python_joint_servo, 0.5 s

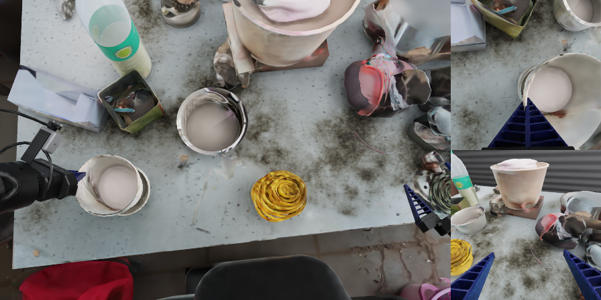R joints 75 -51 -51 -124 12 -41 -9, 239 -428 243, 90 34 -29, 36 -93 0, 103. L joints 26 101 30 -115 113 60 100, 337 332 172, 27 -34 -90, -49 -86 18, 2. Camera 193 10 914, 22 -2 -98, -10 -99 0
right.servo_j([1.316, -0.888, -0.885, -2.162, 0.212, -0.717, -0.164])
right.gripper.move(0.103)
left.servo_j([0.453, 1.769, 0.525, -2.009, 1.969, 1.044, 1.739])
left.gripper.move(0.002)

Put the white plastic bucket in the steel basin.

left.servo_j([0.424, 1.747, 0.612, -1.995, 1.984, 1.148, 1.716])
left.gripper.move(0.000)
